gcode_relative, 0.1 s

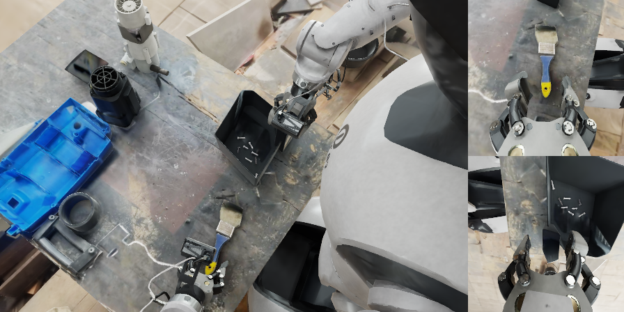R 233 -219 115, 7 40 -91, 99 -12 3, 74. L 274 151 51, 5 -77 -64, -100 -8 1, 60. Camera 165 254 984, 17 -37 -92, -91 -41 0

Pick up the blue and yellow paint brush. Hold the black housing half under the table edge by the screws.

T1 G91 G1 X0.3 Y-0.3 Z10.3 A0.0 B0.0 C0.0 S74.1
T2 G91 G1 X0.3 Y2.7 Z11.4 A0.0 B0.0 C0.0 S60.4
